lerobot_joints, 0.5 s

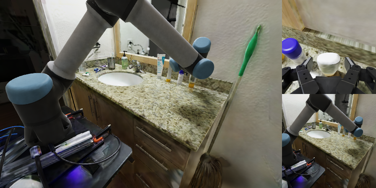R joints -217 -49 84 -154 -54 -47, 793 -247 89, 66 24 -71, 34 -94 0, 67. Camera -20 -508 328, 66 60 -45, 68 -73 2
{"j1.pos": -216.9, "j2.pos": -48.7, "j3.pos": 84.4, "j4.pos": -154.3, "j5.pos": -53.9, "j6.pos": -47.3, "grip.pos": 79}

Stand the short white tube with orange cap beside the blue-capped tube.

{"j1.pos": -221.4, "j2.pos": -59.6, "j3.pos": 89.5, "j4.pos": -145.4, "j5.pos": -51.8, "j6.pos": -52.3, "grip.pos": 79}
